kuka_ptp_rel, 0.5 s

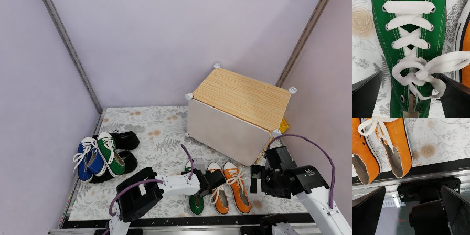R joints 10 49 54 -76 5 21, 130 -282 170, 33 -2 -94, -18 -98 -4, 86. L joints -67 113 73 -38 -29 -65, 200 -28 26, 53 3 -85, 1 -100 -2, 82. Camera -110 64 894, 66 -1 -75, -2 -100 0

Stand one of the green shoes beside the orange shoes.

R: GRIP(86.8)
L: PTP_REL {A1 1.90, A2 -6.65, A3 9.83, A4 -17.86, A5 -0.97, A6 0.34}
L: GRIP(82.5)
